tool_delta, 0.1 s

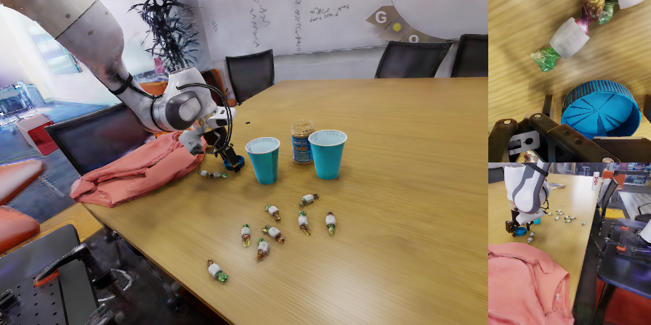R -113 412 698, 20 97 10, -46 1 89, 88. Camera 415, -9 50 86, 99 17 0

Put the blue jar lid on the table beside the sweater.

R502499475500500501501
